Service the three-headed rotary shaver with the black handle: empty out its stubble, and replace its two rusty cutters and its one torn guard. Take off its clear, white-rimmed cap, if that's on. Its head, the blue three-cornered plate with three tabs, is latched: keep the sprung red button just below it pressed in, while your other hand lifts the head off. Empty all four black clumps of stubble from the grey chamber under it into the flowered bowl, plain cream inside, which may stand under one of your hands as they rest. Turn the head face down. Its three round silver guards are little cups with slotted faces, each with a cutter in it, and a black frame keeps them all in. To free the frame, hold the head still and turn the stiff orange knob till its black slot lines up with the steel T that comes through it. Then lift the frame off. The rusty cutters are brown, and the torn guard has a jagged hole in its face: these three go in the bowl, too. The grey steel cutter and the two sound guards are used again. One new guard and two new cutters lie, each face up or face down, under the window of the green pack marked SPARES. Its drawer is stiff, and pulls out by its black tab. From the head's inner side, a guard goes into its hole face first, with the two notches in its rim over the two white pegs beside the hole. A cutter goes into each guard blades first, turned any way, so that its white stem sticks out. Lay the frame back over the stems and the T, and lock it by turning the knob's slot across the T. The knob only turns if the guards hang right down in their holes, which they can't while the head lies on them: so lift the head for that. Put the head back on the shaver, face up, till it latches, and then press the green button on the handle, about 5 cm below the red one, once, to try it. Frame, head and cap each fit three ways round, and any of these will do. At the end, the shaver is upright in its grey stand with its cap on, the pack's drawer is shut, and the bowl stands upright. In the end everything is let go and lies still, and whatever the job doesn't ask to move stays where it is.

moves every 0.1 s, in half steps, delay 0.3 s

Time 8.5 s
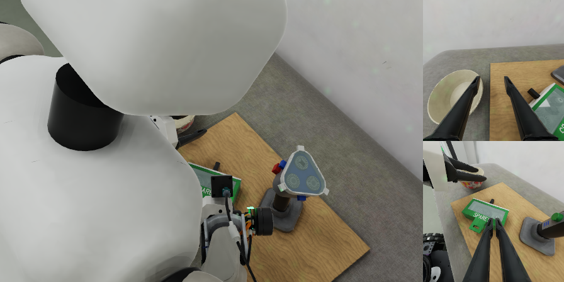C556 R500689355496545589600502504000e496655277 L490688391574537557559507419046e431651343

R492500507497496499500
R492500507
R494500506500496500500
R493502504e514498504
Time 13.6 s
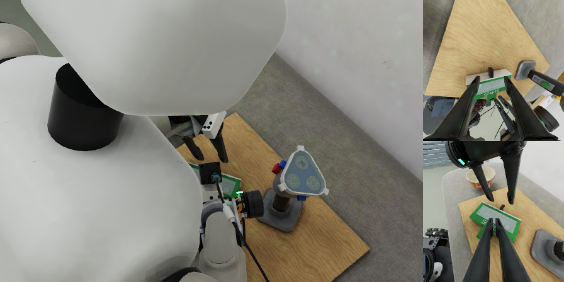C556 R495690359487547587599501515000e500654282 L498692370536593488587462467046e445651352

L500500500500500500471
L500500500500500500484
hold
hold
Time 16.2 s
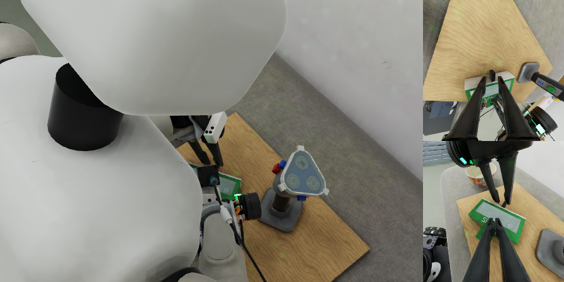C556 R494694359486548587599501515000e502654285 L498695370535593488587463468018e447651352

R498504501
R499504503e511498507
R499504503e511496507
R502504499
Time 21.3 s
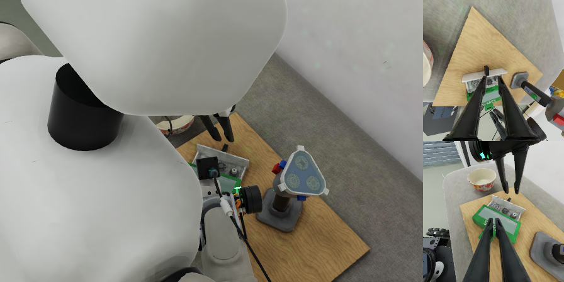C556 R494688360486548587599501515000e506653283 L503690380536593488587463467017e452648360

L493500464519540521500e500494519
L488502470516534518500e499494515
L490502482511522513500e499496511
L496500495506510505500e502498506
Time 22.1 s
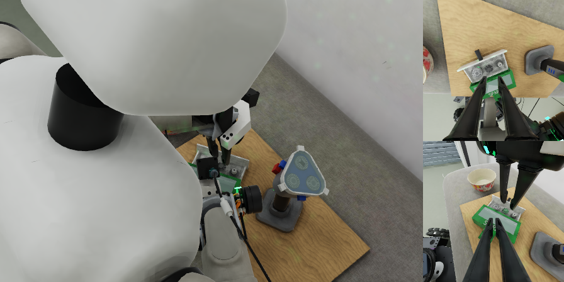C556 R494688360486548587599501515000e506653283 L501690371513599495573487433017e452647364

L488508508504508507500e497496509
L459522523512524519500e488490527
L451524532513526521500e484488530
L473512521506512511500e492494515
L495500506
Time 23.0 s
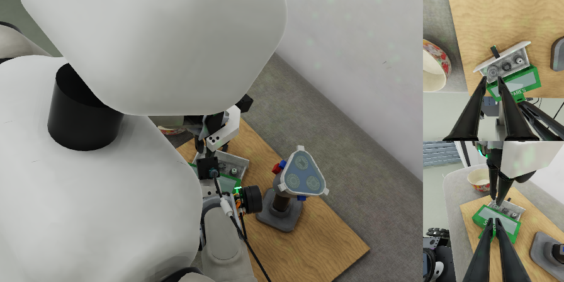C556 R494688360486548587599501515000e506653283 L494694375501600500563499423017e449645368

L503500501500500500514
L503500501500500500514
L501498502502500499507
L500498500
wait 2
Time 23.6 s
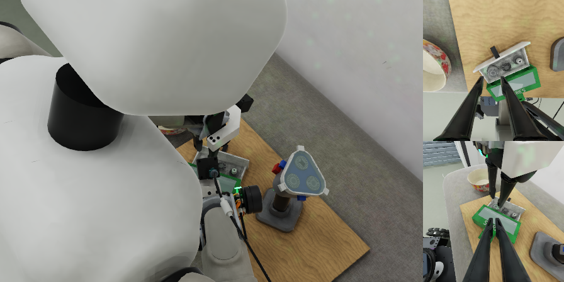C556 R494688360486548587599501515000e506653283 L494694375501600500564499423030e450645368

L499512498
L499520496
L500520494
L501518496
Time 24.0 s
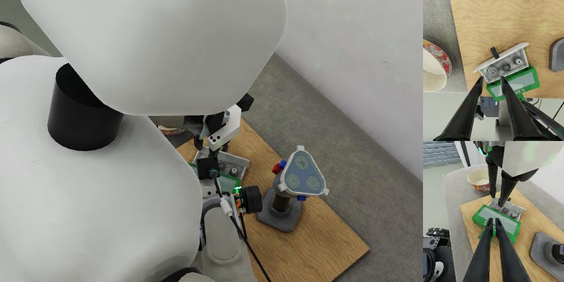C556 R494688360486548587599501515000e506653283 L494694375502600501564500423030e450645368

L499518498
L500516500
L502508499498500501470
L502500499498500501470
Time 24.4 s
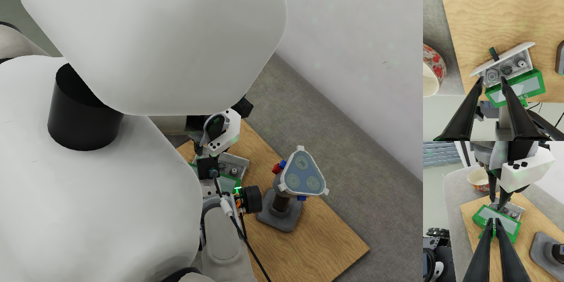C556 R494688360486548587599501515000e506653283 L494698375501600501563500423030e451646367

L503498501500500500478
L503498501499500498478
L503498501499500498478
L500486500
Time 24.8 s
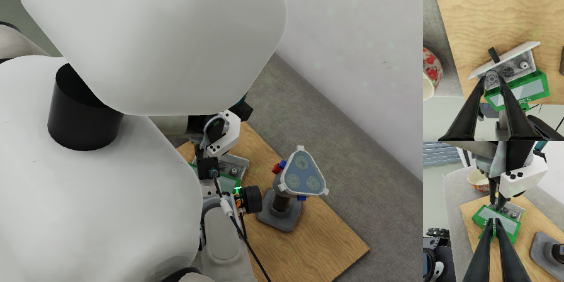C556 R494688360486548587599501515000e506653283 L494699374501600500563500423023e451646366

L500472500
L500468500
L500468500
L501482502
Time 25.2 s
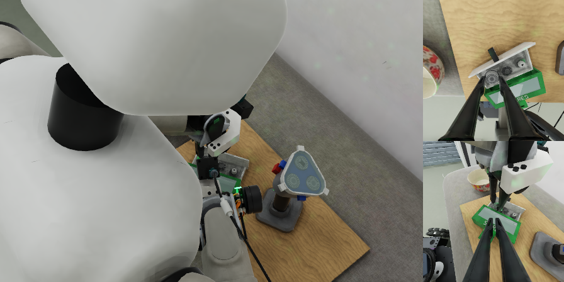C556 R494688360486548587599501515000e506653283 L494697374501600500564499423023e451646367

L501496502
hold
hold
L506490500496502493490
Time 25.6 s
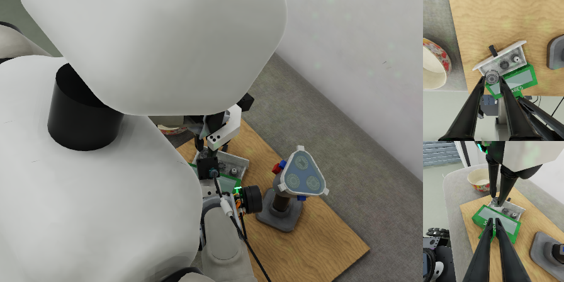C556 R494688360486548587599501515000e506653283 L494692374501600500564499423023e449645369

L515480500491504486490
L516476499488504483490
L512482498490502488490
L513486494487504485490
L519482488481506479490
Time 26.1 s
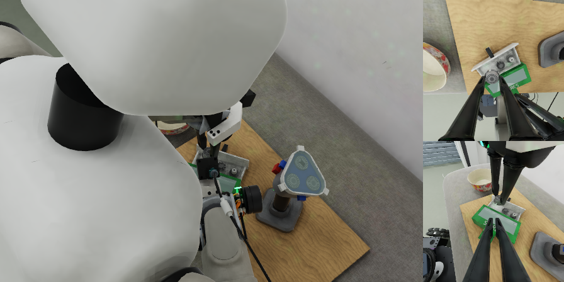C556 R494688360486548587599501515000e506653283 L496689374508600496562492422023e448645369

L513488494485502486490
L509494489483504486490
L510494480476508483490
R501498489516494499514 L507496477471508482490e490496509
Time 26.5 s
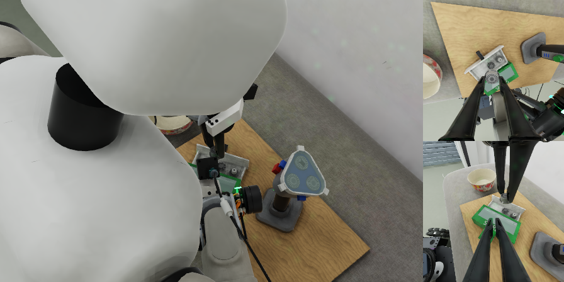C556 R494688360486548587599501515000e506653283 L499686373519597485557476421023e447645369

R502494479530488497510 L505496475471506482490e488496510
R505498469528486495507 L502496479476506483490
R505494471528484495500 L500496475474506483490
R505500482516490497500 L499498484482504491490
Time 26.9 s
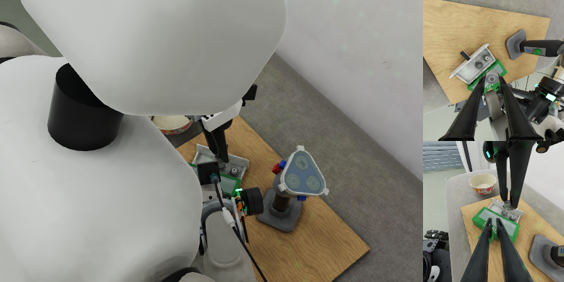C556 R494687359484539591598498518007e507653282 L501685368530589466549455425023e446645369

R508498485514492498500 L500498485484502490490
R509490481522488497500 L499496477477504486490
R509494482516490497500 L496498482482504489490
R509494482516490499500 L497496484484502488490e493498504
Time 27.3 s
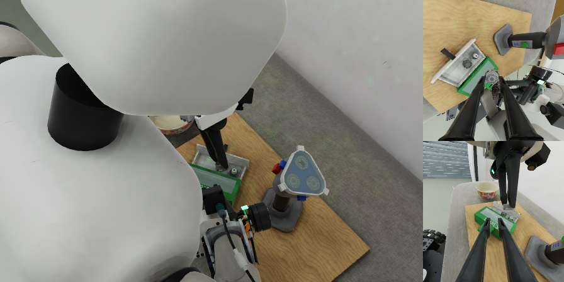C556 R495685354476523594596492526011e509653278 L501684364537579451540439431023e445646369

R510488480520488498500 L498494480479502486490e493498504
R511492482518490496500 L494498481482504491490
R512490484518490498500 L496498480482504491490
R513488481518488498500 L497494478479504488490
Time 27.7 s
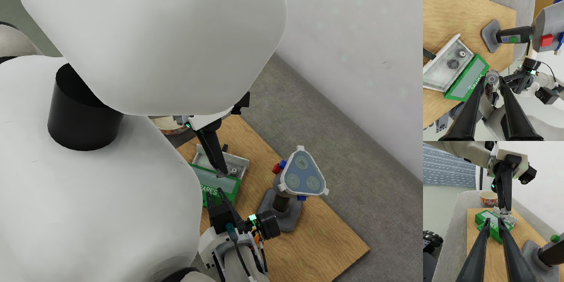C556 R497683350469509595594486532011e511652277 L501683360543567440531426440023e443646368

R513490481518488496500 L496494480481502487490
R507496489510494499500 L497496490489500493490
R507496489508494499500 L497498490490500495490
R508490487512492498500 L496494487487502493490
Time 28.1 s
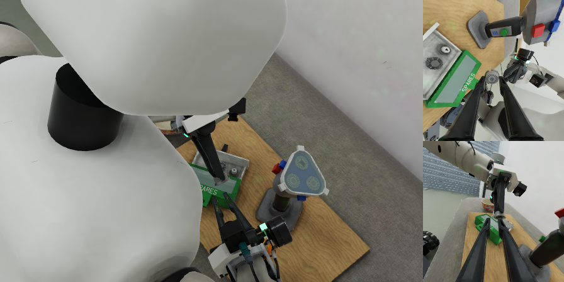C556 R500680346460494591590478538011e513651277 L500682355546553429521416451023e443647367

R510492486510492499500 L496494487487502493490
R508492487510492499500 L496496489487502492490
R507494489510494499500 L497496490489502493490
R505498494 L497496490490500495490e496498508
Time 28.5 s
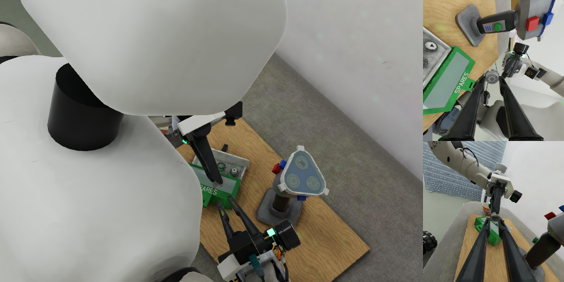C556 R501678344456488589588475540011e515650277 L500681353548546425518412456023e442647366

L496494489487500493490e496496508
L497496490490502495490
L499496492492502494490
L497494490492502494490
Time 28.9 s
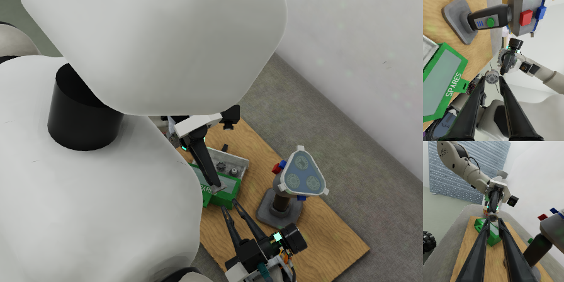C556 R503677342453483587587472542011e516650278 L499680351549536421512407465023e442648366

L497496490492502494490
L498498494494500495490
L499496496495500497490
L498496494493500498490
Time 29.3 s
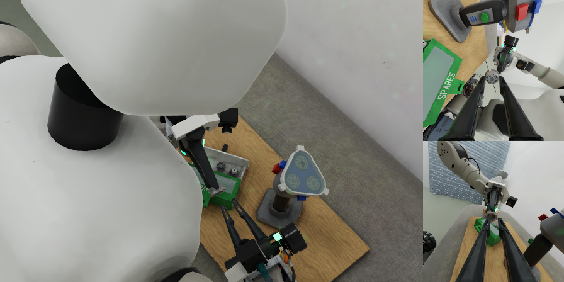C556 R503677342453483587587472542011e516650278 L498679349549530418508405470023e442648365

L498496494492500496490
L497498497494500495490e499496509
L497498497495502497490e499496511
L497498499
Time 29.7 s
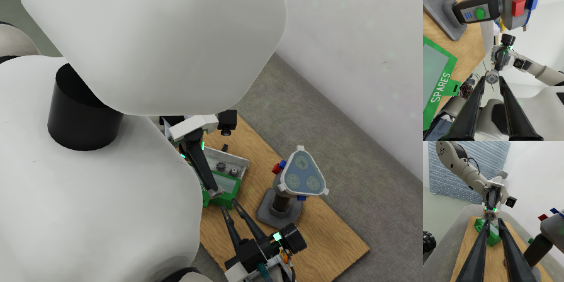C556 R503677342453483587587472542011e516650278 L498679348549526417506404474023e442648365

L499496496497500497490
L499496496494500495490
L498496494493502498490
L499496496495502497490
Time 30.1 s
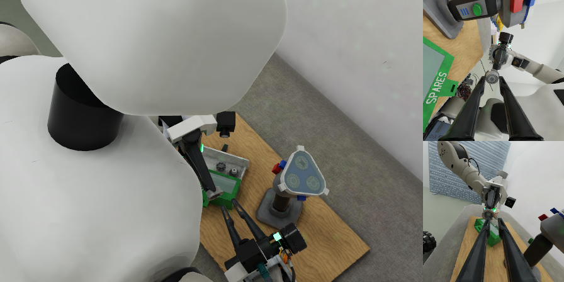C556 R503677342453483587587472542011e516650278 L497678347549522416503403477023e441647366

L501496496497500497490
L499496496495500497490
L499496496495500497490
hold
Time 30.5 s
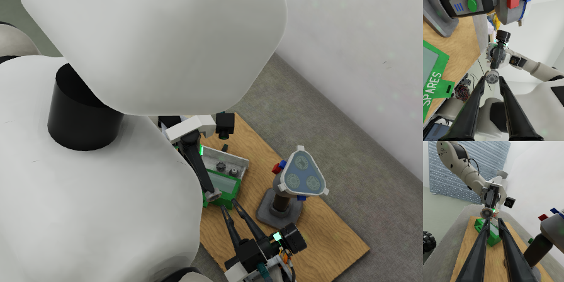C556 R503677342453483587587472542011e516650278 L497678346549518415501402480023e441648365

hold
hold
hold
R497498503495504497500
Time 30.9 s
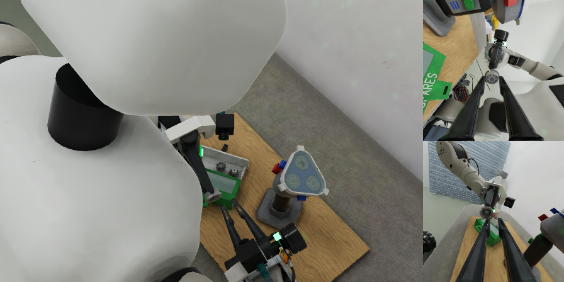C556 R503677342453483587587472542011e516650278 L497677346549516414500402482023e441648365

R494498506491508497500
R495496504493510498500
R496496501496506499500
R499498503
R499500504
R498498507
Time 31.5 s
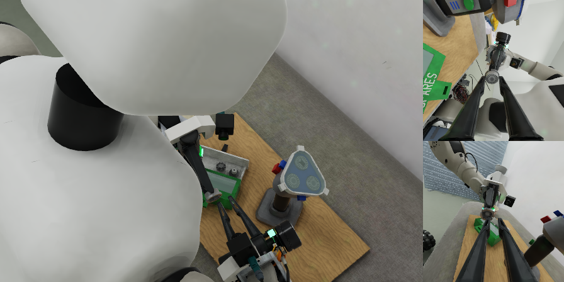C556 R501677344457489589588472539011e515650275 L497677346549516414500402482023e441648365

R498498507
R497498505
R499498504
R499500504
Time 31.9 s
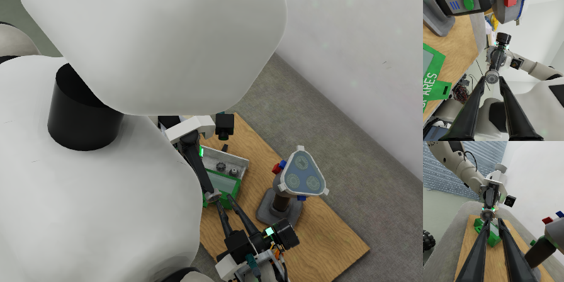C556 R501677344457489590588473539011e515650275 L497677346549516414500402482023e441648365

R498500507
R497498505
R499498504
R499498504
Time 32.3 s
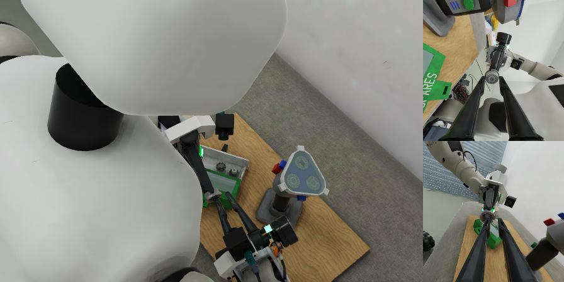C556 R500676345457489590588473539011e515650276 L497677346549516414500402482023e441648365

R497498505
R497500505
R497500505
R499500503500500500490
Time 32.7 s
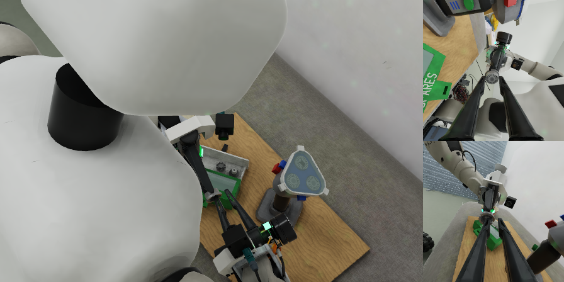C556 R500676346457489590588473538011e515650277 L497677346549516414500402482023e441648365

R500498500500500500490
hold
hold
hold
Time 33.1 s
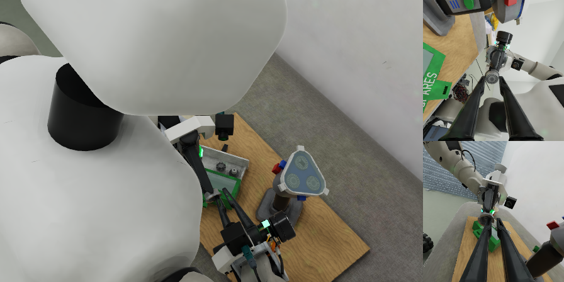C556 R500676347458489590588473538005e515650277 L497677346549516414500402482023e441648365

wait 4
L501500502500500500514
L501500502500500500508
L500500500500500500505
hold
hold
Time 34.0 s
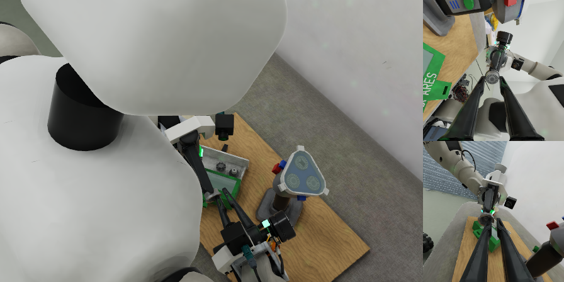C556 R499676347457489590588473538004e515650277 L497677346549515414500402482028e441648365

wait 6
L495500512e499498504
L486498530e497496509
L486496536e495494512
L493498519e498496507
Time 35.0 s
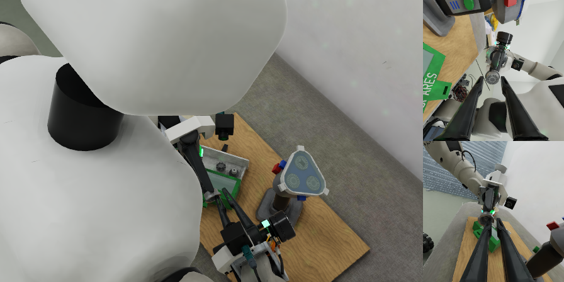C556 R499676347457489590588473538004e515650277 L497677346549515414500402482031e441648365

L498500507
hold
hold
hold
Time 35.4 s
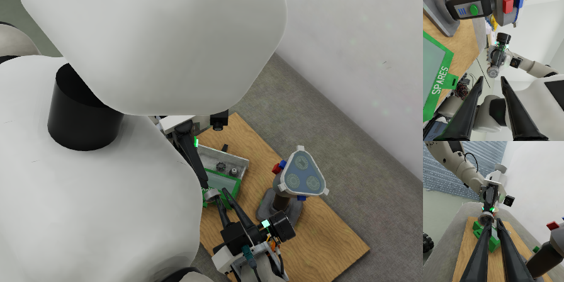C556 R499676347457489590588473538004e515650277 L495677350549515414500402482031e441647367

hold
R499500492494494487497
R500498481489488472497
R505492475488484468497
R507490477484482469497
R510488486482482470497
R513484494483484472497
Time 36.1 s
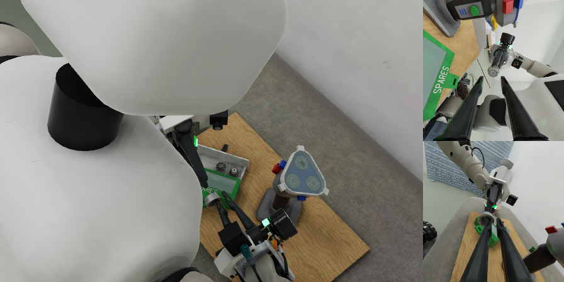C556 R500676345452500588582464545004e518648274 L494677351549515414500402482031e441647367

R511486501481486473497
R508492506478486471497
R503498510477488474497
R497504509475488474497
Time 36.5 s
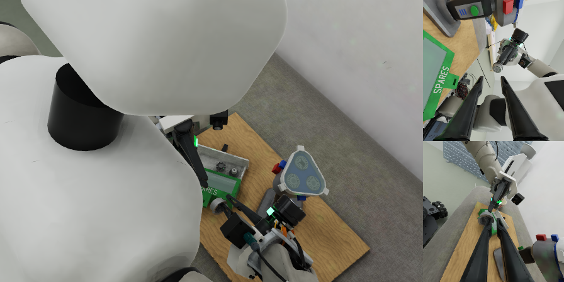C556 R502674342444523580567456560004e525643271 L494677351549515414500402482031e441647367

R490512507475490474497
R488516508476492476497
R487520504476492476497e513488534
R489522504475492474497e514484538
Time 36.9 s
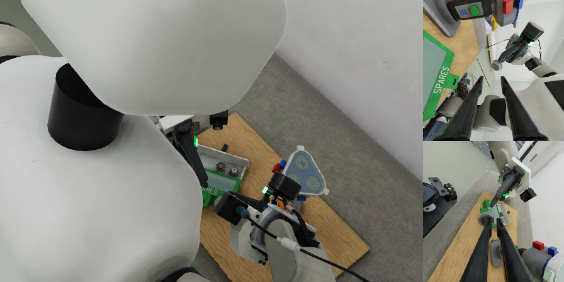C556 R503675343445549568552457573004e528640274 L494677351549515414500402482031e441647367

R496526501475494474497
R499526498476496478497
R499518498485498486497
R501518497488498487497e508486525
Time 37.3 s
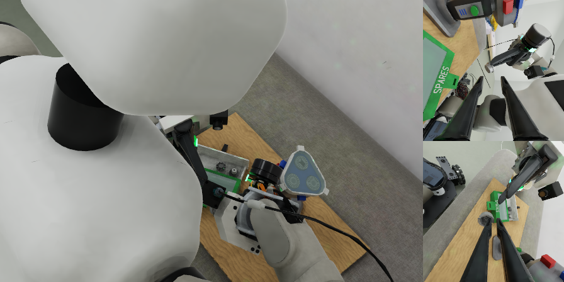C556 R501680343454571554541464584004e530639280 L494677351549515414500402482031e441647367

R504526492482498483497e509482529
R506522494483498480497
R504520492484500482497
R507524489481500481497
